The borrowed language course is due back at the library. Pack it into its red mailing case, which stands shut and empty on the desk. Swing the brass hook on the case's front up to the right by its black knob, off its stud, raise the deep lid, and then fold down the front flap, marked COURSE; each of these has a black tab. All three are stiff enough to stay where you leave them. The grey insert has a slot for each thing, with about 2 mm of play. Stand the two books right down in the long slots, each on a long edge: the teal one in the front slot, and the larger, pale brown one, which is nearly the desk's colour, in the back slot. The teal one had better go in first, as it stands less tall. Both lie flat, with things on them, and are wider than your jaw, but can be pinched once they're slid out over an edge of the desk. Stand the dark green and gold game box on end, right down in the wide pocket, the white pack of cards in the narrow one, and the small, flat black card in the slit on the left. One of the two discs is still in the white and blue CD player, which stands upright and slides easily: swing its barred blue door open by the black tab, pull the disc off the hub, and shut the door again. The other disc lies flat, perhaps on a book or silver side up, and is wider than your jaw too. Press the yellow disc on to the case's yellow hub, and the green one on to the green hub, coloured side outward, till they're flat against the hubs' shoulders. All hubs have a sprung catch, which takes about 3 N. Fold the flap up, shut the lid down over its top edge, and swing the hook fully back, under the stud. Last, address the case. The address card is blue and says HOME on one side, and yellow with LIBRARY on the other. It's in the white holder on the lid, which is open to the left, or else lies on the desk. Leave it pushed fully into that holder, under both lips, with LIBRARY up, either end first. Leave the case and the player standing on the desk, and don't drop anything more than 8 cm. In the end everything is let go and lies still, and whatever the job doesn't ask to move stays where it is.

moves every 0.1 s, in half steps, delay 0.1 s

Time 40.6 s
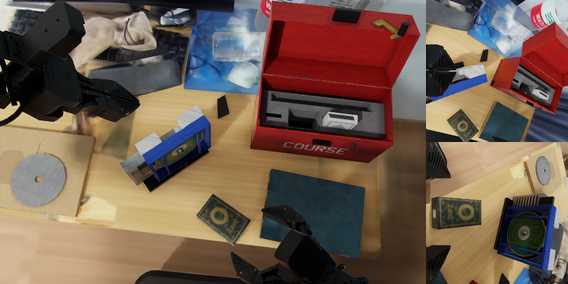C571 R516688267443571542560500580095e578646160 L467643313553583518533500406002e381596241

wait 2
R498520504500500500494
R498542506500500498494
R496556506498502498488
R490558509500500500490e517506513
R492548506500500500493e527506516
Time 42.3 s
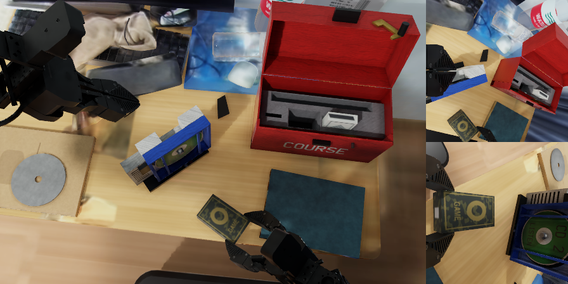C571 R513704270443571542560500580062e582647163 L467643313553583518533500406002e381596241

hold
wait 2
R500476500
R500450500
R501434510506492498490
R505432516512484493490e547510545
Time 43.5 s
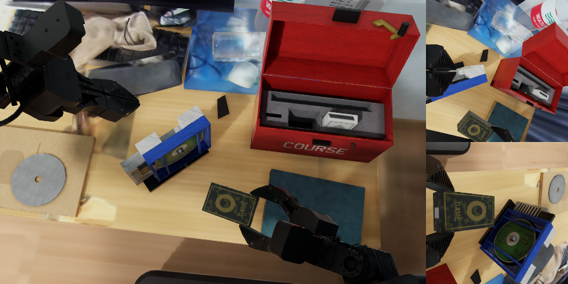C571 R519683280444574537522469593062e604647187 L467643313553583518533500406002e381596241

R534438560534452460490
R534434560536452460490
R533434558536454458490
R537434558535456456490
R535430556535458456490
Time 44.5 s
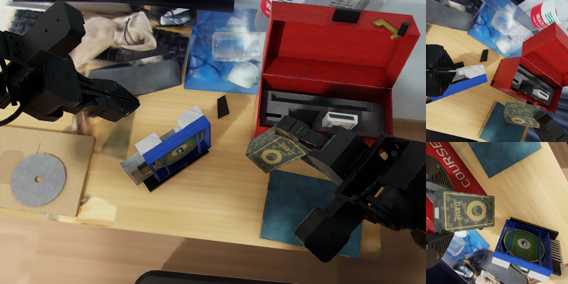C571 R537652305478582552421454540062e624625229 L467643313553583518533500406002e381596241

R546462567533472444490
R540480566529474444490
R540494568525480444490
R529512554517486455490
R520522541512490463490e488482531
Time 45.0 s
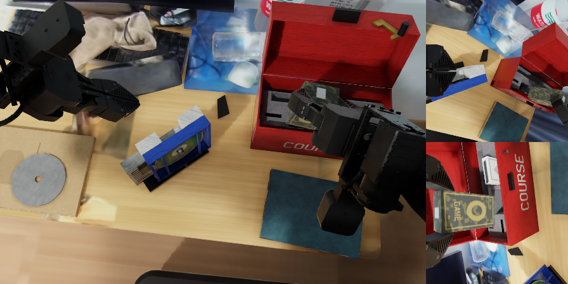C571 R547648322504572569401492515062e623617240 L467643313553583518533500406002e381596241

R511534519507496480490e497488514
R504536508502498494490
R502526500
R504510500
hold
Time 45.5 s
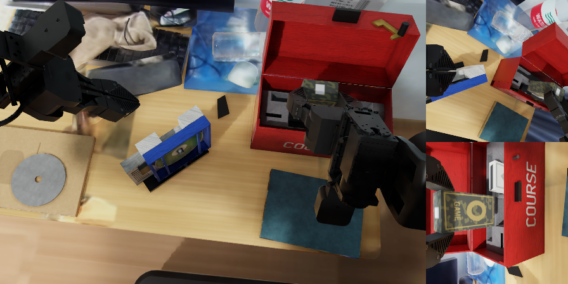C571 R548654324509570571401500512062e622616243 L467643313553583518533500406002e381596241

hold
R502510500
R502518500
R502522498
R502520498
R502520498
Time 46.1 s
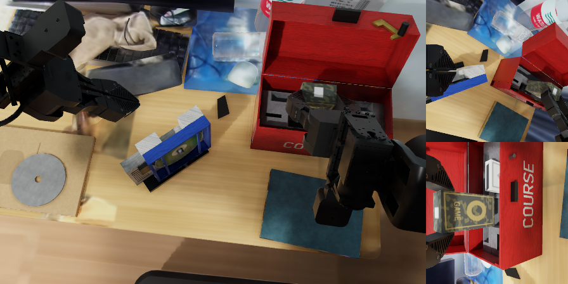C571 R549658324509569571401500512062e622617242 L467643313553583518533500406002e381596241

R502520498
R502522498498502502490
R502522500
R502514500e504492502
R502510498e504490504
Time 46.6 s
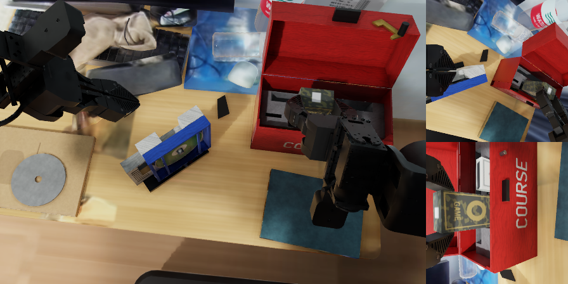C571 R549663324509570571401499513062e622619240 L467643313553583518533500406002e381596241

R502508502
R500512502
R500516500
R500520498
R500522498
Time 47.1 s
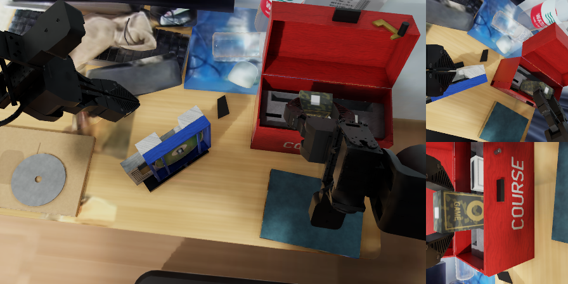C571 R549666324509570571401500513062e622618240 L467643313553583518533500406002e381596241

R500516500
R500516500
R500516500
R500520498
R500522500
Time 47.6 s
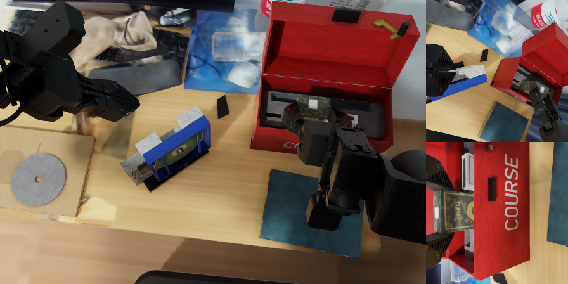C571 R549671324509570571401500513062e622620239 L467643313553583518533500406002e381596241

R500522500
R500520500
R500520500
R500520500
R500522498
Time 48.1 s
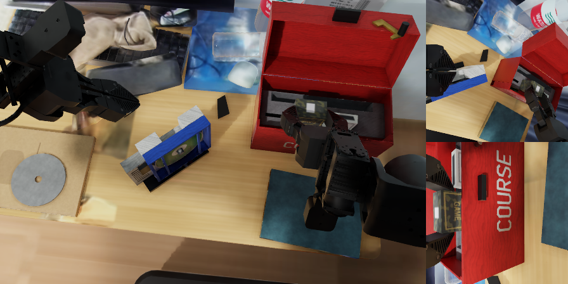C571 R549676324509570571401500513062e621622238 L467643313553583518533500406002e381596241

R498522500
R498522500
R500518500
R500508500
hold
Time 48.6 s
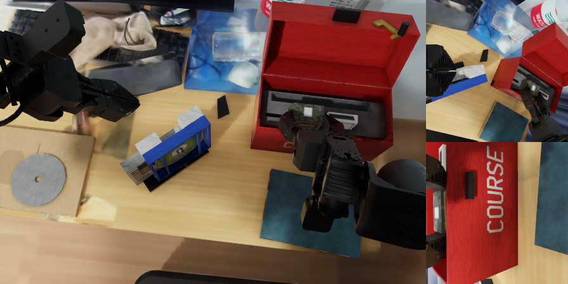C571 R549680324509570571401500513062e620623238 L467643313553583518533500406002e381596241

hold
hold
R498502500500500500514
R500502500500500500506
hold
hold
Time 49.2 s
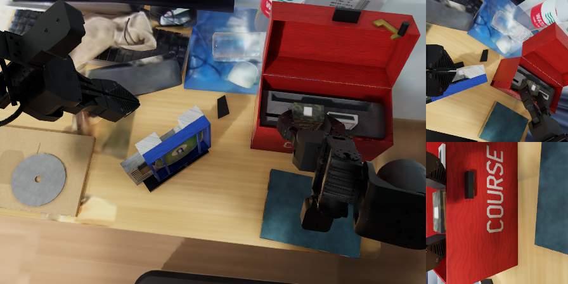C571 R549680325509570571401500513067e621623238 L467643313553583518533500406002e381596241

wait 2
R499480490
R499458484
R498448474498498500500
R502448466494498500500
R510482439478498503511
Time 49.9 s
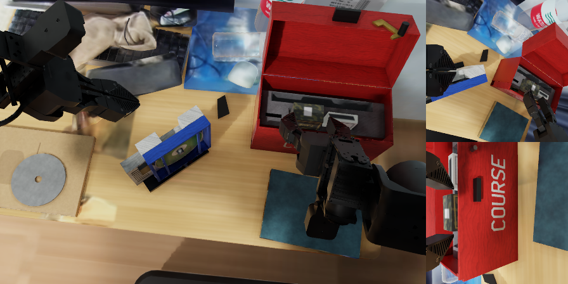C571 R549672318508573568401500512067e623620237 L467643313553583518533500406002e381596241

R517514419466498504511
R530554424456502505520
R536582436446504505515
R543586477454508505510
R541578514464512504500
